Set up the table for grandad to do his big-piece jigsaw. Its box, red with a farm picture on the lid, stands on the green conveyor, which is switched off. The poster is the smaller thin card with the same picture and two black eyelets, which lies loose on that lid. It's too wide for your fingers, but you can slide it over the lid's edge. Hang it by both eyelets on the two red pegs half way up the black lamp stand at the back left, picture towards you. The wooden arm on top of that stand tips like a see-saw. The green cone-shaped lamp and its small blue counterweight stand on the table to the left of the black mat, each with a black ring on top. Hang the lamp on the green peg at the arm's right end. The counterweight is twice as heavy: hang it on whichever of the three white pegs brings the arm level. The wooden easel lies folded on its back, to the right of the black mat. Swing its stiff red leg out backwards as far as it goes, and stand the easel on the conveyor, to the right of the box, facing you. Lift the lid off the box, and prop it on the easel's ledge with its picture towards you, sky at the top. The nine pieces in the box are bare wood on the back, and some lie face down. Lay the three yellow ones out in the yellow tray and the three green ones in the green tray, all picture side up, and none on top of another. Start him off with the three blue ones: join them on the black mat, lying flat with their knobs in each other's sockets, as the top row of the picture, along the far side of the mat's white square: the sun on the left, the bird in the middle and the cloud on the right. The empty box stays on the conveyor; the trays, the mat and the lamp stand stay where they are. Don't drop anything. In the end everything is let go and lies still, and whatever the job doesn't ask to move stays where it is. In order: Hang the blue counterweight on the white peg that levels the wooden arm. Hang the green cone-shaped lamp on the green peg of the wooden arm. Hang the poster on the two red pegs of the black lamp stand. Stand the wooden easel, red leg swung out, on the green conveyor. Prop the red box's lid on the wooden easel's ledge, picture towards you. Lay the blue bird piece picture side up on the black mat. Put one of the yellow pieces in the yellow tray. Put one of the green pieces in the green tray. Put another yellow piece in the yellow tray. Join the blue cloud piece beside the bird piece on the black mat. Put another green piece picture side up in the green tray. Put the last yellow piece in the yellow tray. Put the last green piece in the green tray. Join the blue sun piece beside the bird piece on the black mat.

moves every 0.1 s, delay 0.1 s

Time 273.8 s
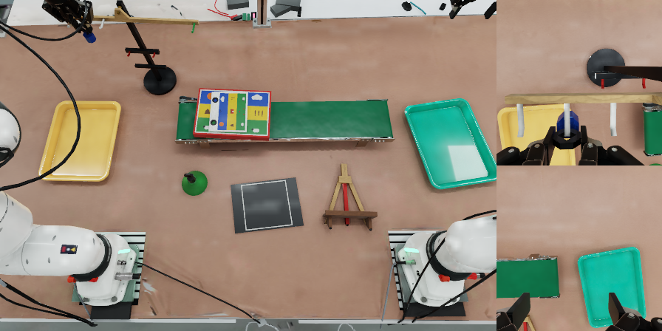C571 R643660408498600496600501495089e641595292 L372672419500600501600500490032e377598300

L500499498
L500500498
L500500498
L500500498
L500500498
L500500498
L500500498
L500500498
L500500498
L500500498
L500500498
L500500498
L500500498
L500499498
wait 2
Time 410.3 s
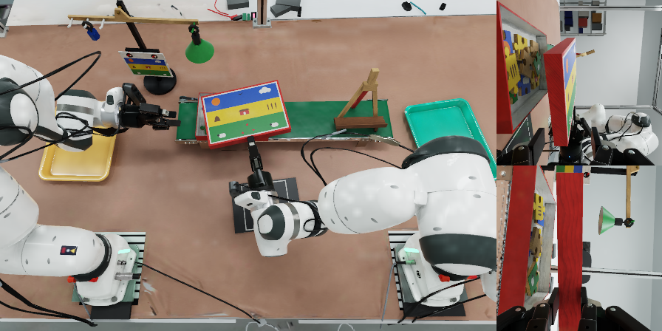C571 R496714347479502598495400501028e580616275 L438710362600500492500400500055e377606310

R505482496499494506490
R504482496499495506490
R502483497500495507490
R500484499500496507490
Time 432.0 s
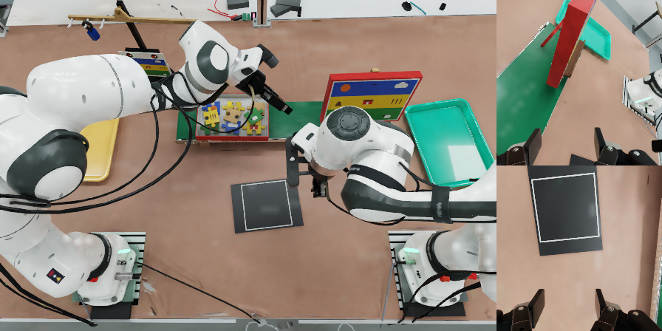C571 R540704309499600498501502600061e642589265 L522701364570567476532441426062e408604297

L466515485489488523500e494490485
L465514486490486523500e494490485
L464513488492485523500e494490485
L464512489493484523500e494490485
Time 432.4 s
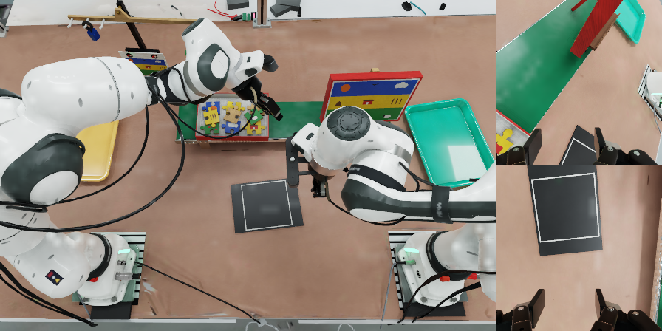C571 R540704309499600498501502600061e642589265 L513707361555580476555444438062e408603295

L464511491495483522500e494490486
L464510493496482522500e494490486
L464508494498482521500e493491486
L465506496499482520500e493491486
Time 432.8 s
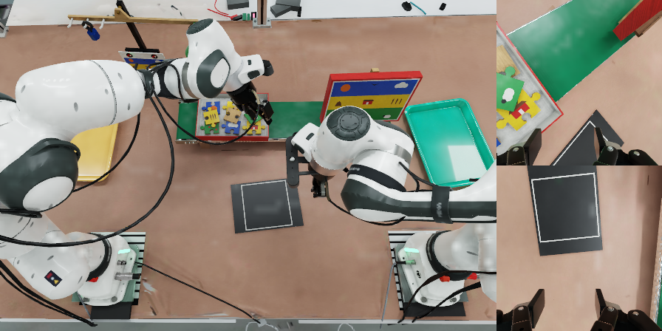C571 R540704309499600498501502600061e642589265 L503712360538590480577457452062e407601293

L466504497501482519500e493491486
L467503498502482517500e493491487
L468502499503482516500e493492487
L469500499504483515500e493492487
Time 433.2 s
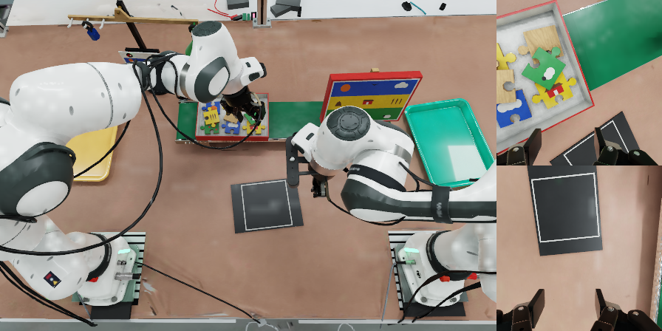C571 R540704309499600498501502600061e642589265 L493714361522597487591475468062e406600291

L471499500504484514500e494492488
L474497500505485512500e494493488
L476496501505486510500e494493489
L479496500505487509500e494493489
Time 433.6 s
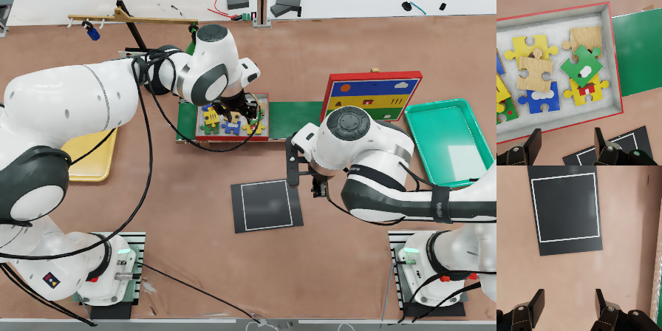C571 R540704309499600498501502600061e642589265 L486715363510599494598489483062e405599289

L481495500505489508500e494494490
L484495499505490507500e494494490
L487495498504492505500e495495491
L490495497503494503500e495495491
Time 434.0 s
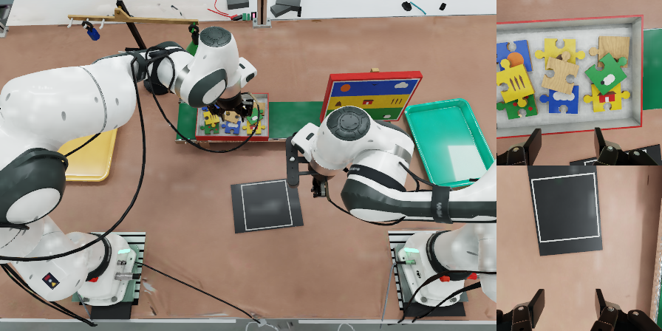C571 R540704309499600498501502600061e642589265 L481716364503600498600497492062e405598288

L492495496502496502500e495495492
L495495496e496496493
L497494495
L498494495
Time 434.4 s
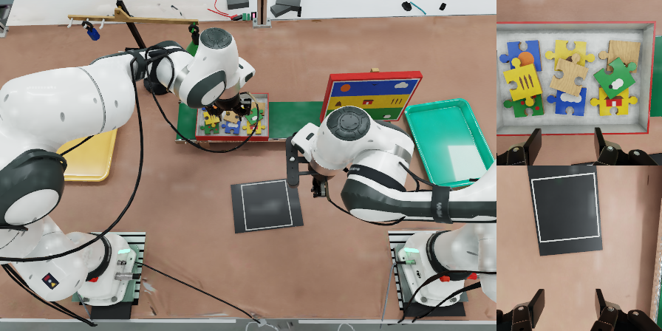C571 R540704309499600498501502600061e642589265 L479716365500600500600500497062e404598288

L498494494
L498494494
L499495495
L499496496
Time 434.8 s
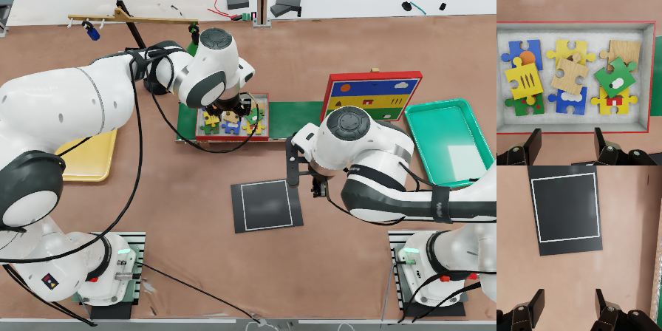C571 R540704309499600498501502600061e642589265 L479715364500600500600500497062e404598287

L499498498
hold
L500502501
L500502502
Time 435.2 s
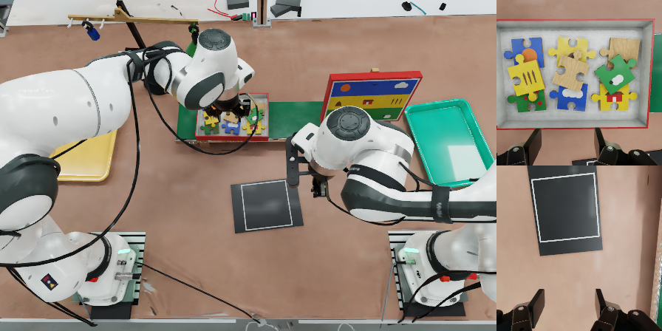C571 R540704309499600498501502600061e642589265 L479714363500600501600500497062e403597286

L501502502
L502501502
L502501501
L502501501
L502501501
L502501501
L502501501
L502501501
L502501501
L502501501
L502501501
L502501501
L502501502
L502501502
L502501502
R514500505500507500500 L501501508500506500500
R528500511500513500500 L501501515500511500500
R533500512500514500500 L500501516500513500500
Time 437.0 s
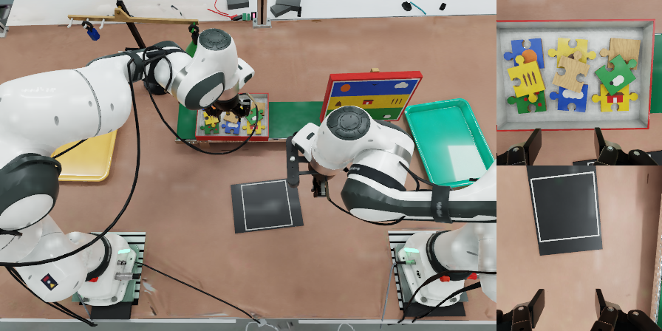C571 R541705309500600498504502600061e642589265 L479714364500600501600500495062e404597286

R542500513500517501500 L498501520500515500500
R549499511501519502500 L496500523500516500500
R545498507501517502500 L496500520499515500500
R548498506501517502500 L496502521499515500500
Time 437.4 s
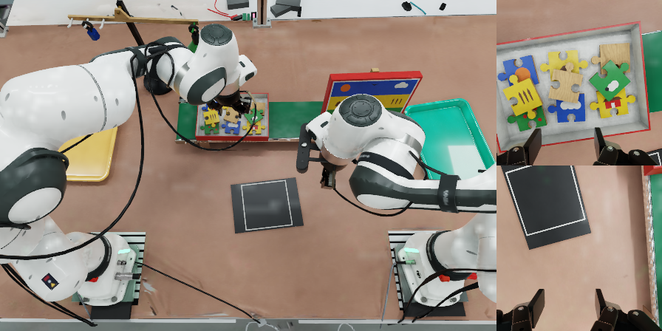C571 R552706316501600498522502597061e646589264 L479714370501600502598500479062e405599289

R549499506501518503500 L496505521499516501500
R544500504501517503500 L496506517499515501500
R545502505501517503500 L496520512498511501500
R546502505501518502500 L497532507498507501500
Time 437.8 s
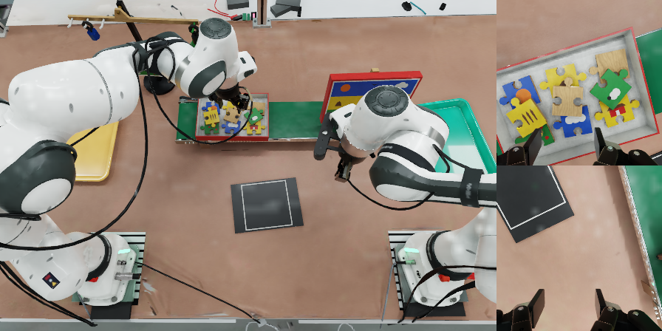C571 R562706320501600498536502593061e653590261 L479716374501600502594500467062e407601292

R542502504501517502500 L498536504498504500500
R544502505501518503500 L500527504499503500500
R545503506501519503500 L500515504
R541503504501517503500 L499503503
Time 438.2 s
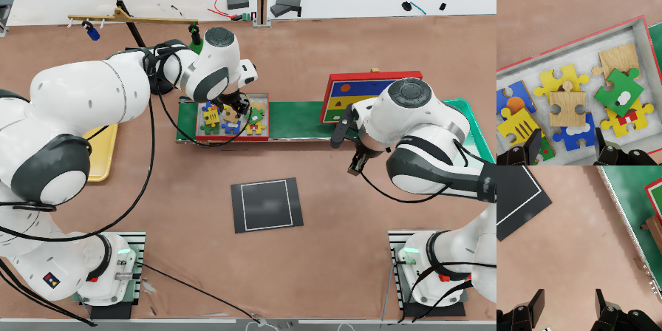C571 R576707325501600498554501584061e660591256 L478726375499600500593501463062e409604296

R542503504501517503500 L499496504
R543503504501518503500 L499495503
R538503503501516503500 L498496502
R539503503501517503500 L497497501
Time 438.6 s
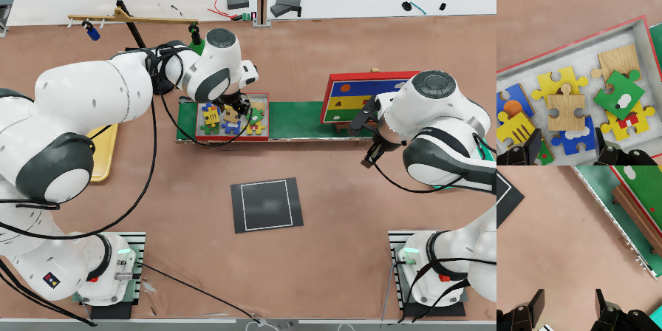C571 R588708330501600498568501573061e664593252 L479726376499600501593501462062e410605296

R538503503502517503500 L497498500
R536503502502516502500 L498498499
R525503498502511502500 L499498498
R520502496501510503500 L500498498
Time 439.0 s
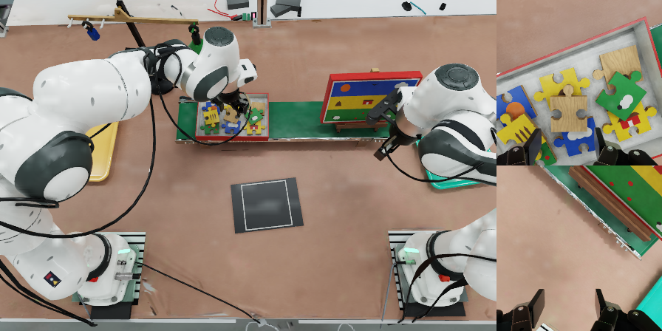C571 R599708333501600498578501562061e666594248 L478726377500600500592500462062e409605297

R517502496501509503500 L500498498
R516502496501508502500 L499498498
R515502496502507502500 L498499498
R513502495502506502500 L498500498
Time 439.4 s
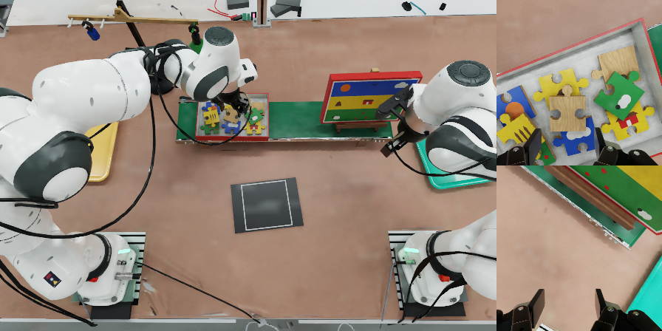C571 R603709335500600498583501556061e667595246 L479726377500600501592500462062e409605297

R511502494502506503500 L498501498
R510502494502505503500 L498501498
R509502494502505503500
R509502494502505503500
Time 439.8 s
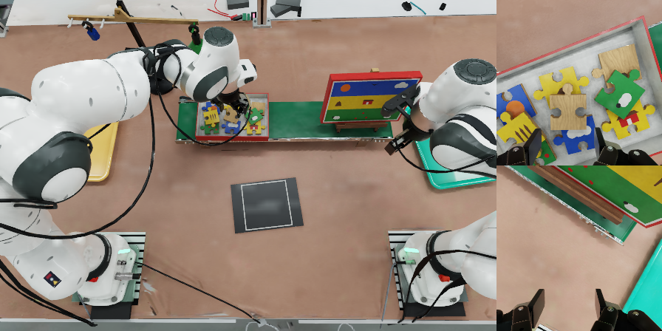C571 R607709336501600498586500551061e667595244 L478726376500600500592500462062e409604296

R505502494502503503500
R503501493502502503500
R500501492502501503500
R499501492502501503500
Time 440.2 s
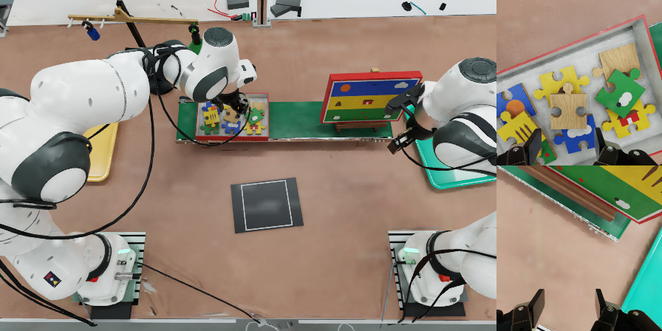C571 R609709337500600498587501549061e667595244 L478726376500600500592500462062e409604296

R499501491502501503500
R499501491502501502500
R499501493
R498500495
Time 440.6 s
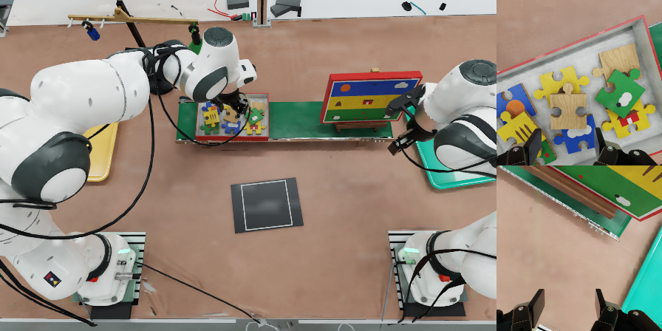C571 R609710335500600498587501549061e668596243 L478726376500600500592500462062e409604296

R497499498
R497499501
R497500502
R498501503
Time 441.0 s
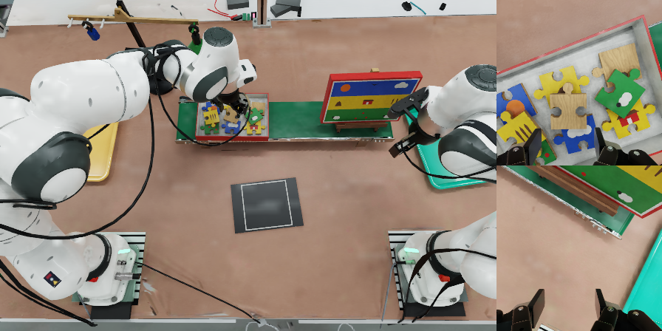C571 R609709334498600500587501548061e670598240 L478726376500600500592500462062e409604296

R499501502
R499502502
R499502502
R499502502
R499502501
R500502502
R500502502
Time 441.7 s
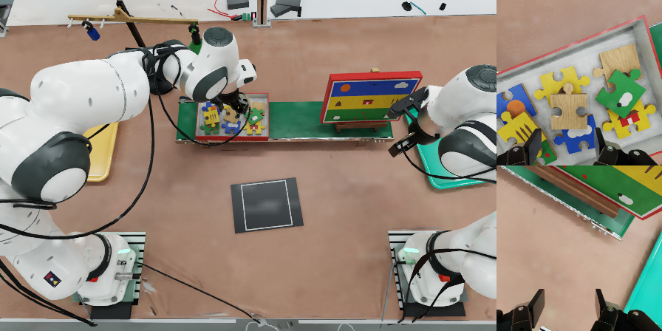C571 R608709334498600501587502549061e671598240 L478726376500600501592500462062e409604296

R500501502
R500501502
R500499502
R500498502
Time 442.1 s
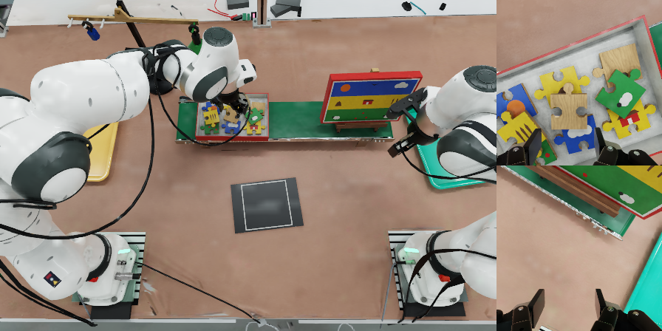C571 R608710334498600500587501549061e670597241 L478726376500600501592500462062e409604296

R500497502
R500498502
hold
hold
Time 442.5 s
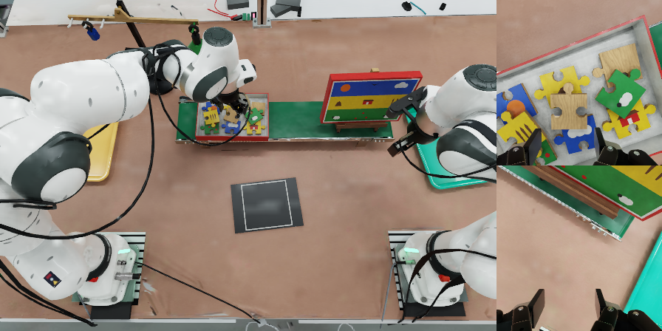C571 R608709335498600500587501548061e670597241 L478726376500600501592500462062e409604296

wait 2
L501508500
L501515500
L501515500
L501519501
L501520502
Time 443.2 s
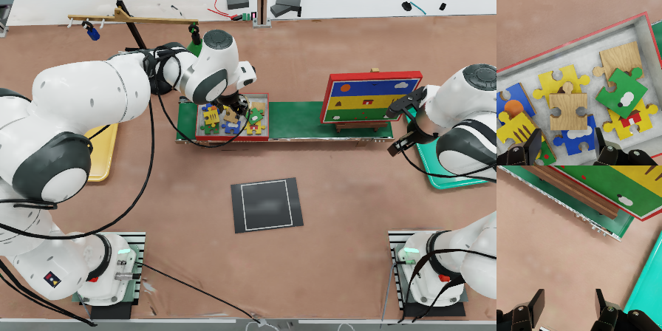C571 R608709335499600500587501549061e670597241 L478727375500600501592500462062e409605296

L502520502
L502517502
L502515502
L503514502
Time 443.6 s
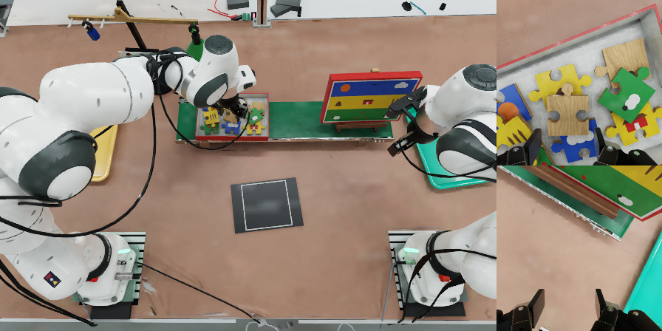C571 R608709335499600500587501549061e670597241 L478731375500600501592500462062e410606298

L503514502
L502515502
L502515502
L502513502
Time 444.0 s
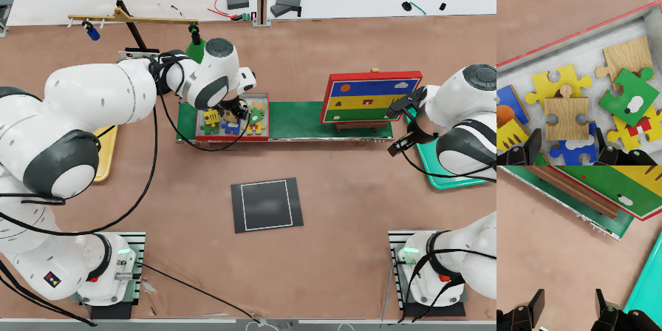C571 R608710335499600500587501548061e670597241 L478734375500600501592500462062e411607298

L502510502
L502507502
L502506502
L502505502
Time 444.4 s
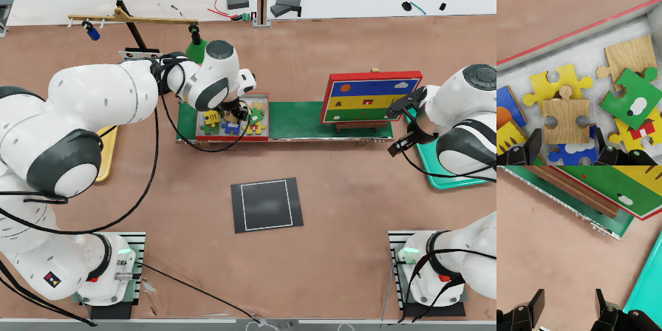C571 R608710335499600500587501548061e670597241 L478736375500600501592500462062e412607299

L502505502
L502504502
L502502502
L502500502500500499460
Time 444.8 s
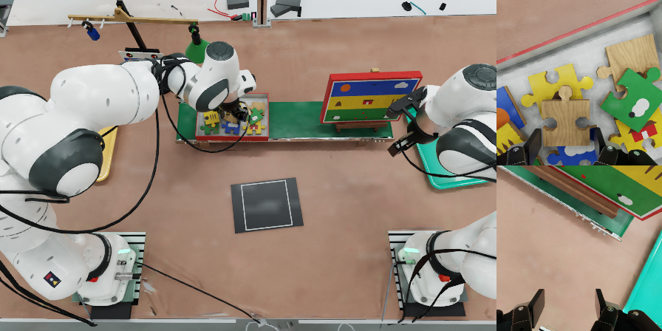C571 R608709335499600500587501548061e670597241 L478737375500600501592500462062e412608299

L502499502500500499460
L502499502500500500460
L500500500500500500460
L499500500500500500460
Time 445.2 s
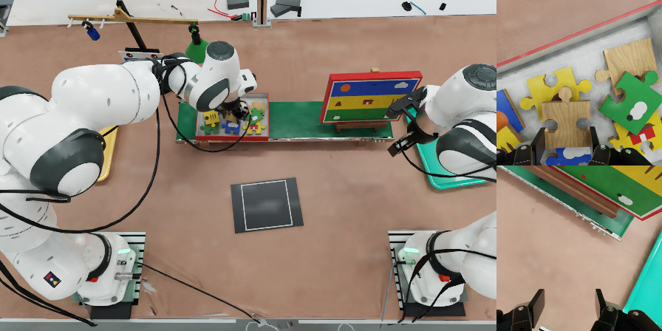C571 R608709335499600500587501548061e670597241 L478737376500600501592500462051e412608300

L499500500500500500460
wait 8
R496499499498504503509 L500484500
R492498499497508505509 L500469500
R488498498496513507508 L499455499
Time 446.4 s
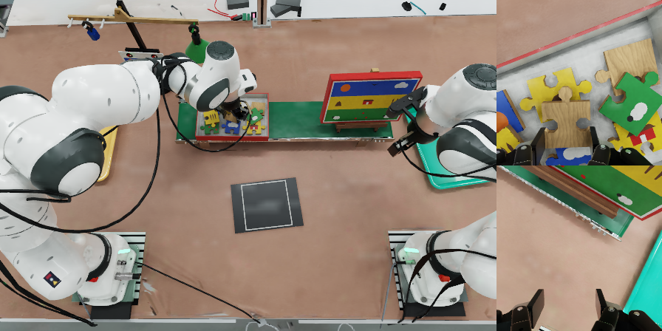C571 R608709335498600500588502548066e670597241 L479736377501600501592500462051e412608299

R487498498496512506500 L496456496
R485498498496513506500 L496452492497498500490
R483498499495515507500 L496451490496495499490
R482499499495516508500 L497452489495493498490
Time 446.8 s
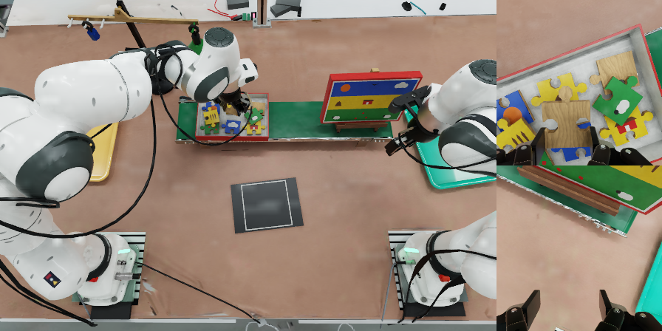C571 R605708334492600496593509536070e670597242 L480723377501600502593499463051e409604296

R480499500494520509500 L500463487493487495490
R478499501494522510500 L502474484491482492490
R475499502494525511500 L504485482489478490490
R474499504494526512500 L504491480488477490490
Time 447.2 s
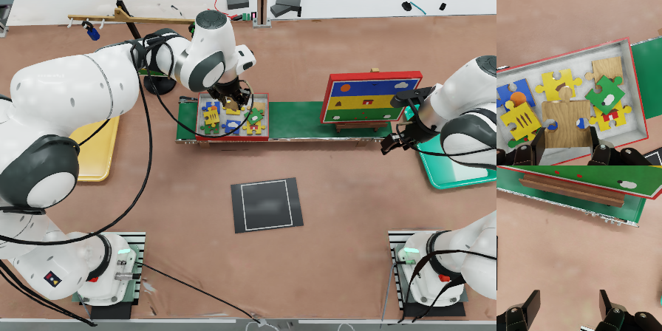C571 R601707333482598493597519517070e671597243 L482714376509600497597491478051e406601294

R474499504494526512500 L503493479487477490490
R474500503494526512500 L503492477488476490490
R474500503493526512500 L504490477488476489490
R475501501493526512500 L504488477489476489490
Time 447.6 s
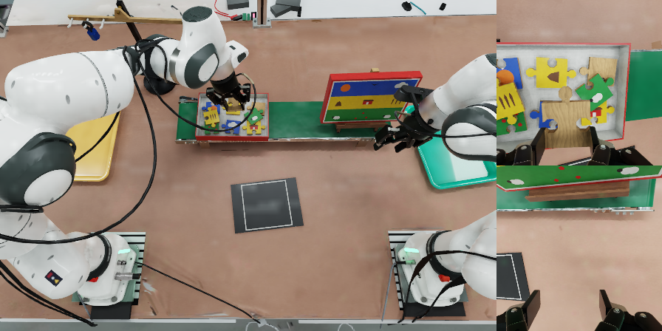C571 R594706333469595492595530491070e671597244 L484713372520597489598480504051e404601293

R475502501493526512500 L505488478489476489490
R476503500493527512500 L505489478490476489490
R476503500492527512500 L505489478490475488490
R476502499491526512500 L505490478490475488490
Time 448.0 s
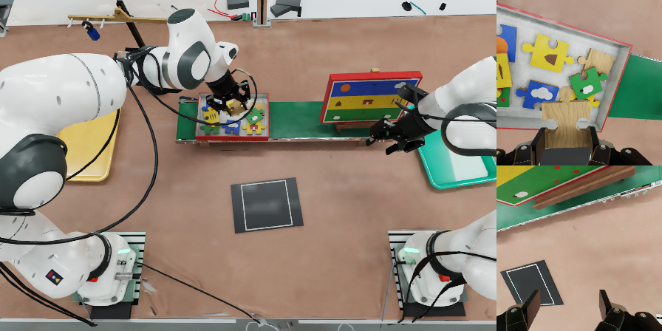C571 R588705334459591492588537469070e672597245 L487712369533593485592472526051e402599292

R476501499490525512500 L504490478490475489490
R477500499489525512500 L503489479490476489490
R477500500488525511500 L504489479490476489490
R478500500487525511500 L504488479490476489490
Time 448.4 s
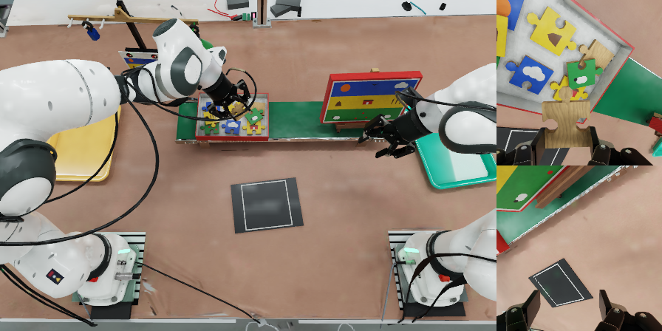C571 R580704333446584493571541443070e674597247 L490710365548586486577466554051e400597288

R479501501486524511500 L503489479489476490490
R480502501485523510500 L503489479489476490490
R480502502484522510500 L503488479487476490490
R481503502483522510500 L503488480486477490490
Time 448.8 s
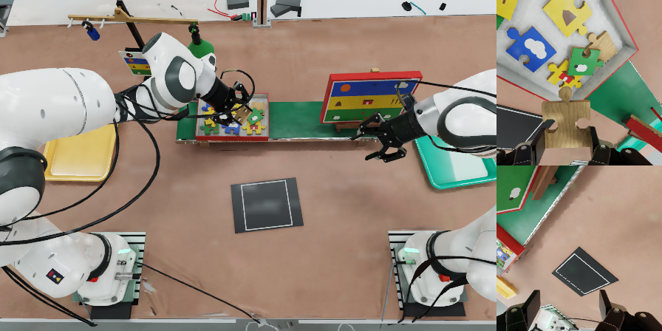C571 R573702332435576492553538424070e675598251 L493708361560579490557466575051e398595285

R481504503483521509500 L503488480485478490490
R482504503482521509500e496496517 L503488480484479490490
R482504504482521509500e495496517 L503488480482481490490
R483504505482521508500 L503488480481482490490
